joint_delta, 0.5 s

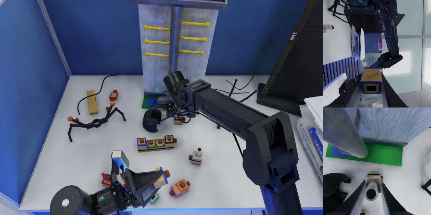R joints 26 131 112 -42 16 26, 521 -89 64, 50 -2 -87, -5 -100 0, 31. L joints -49 83 17 75 21 -92, 201 -4 219, 35 -92 16, -4 16 99, 31. Camera -2 2 703, 65 -3 -76, -3 -100 1

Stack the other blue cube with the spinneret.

R501497487511499501469 L500500500500500500469
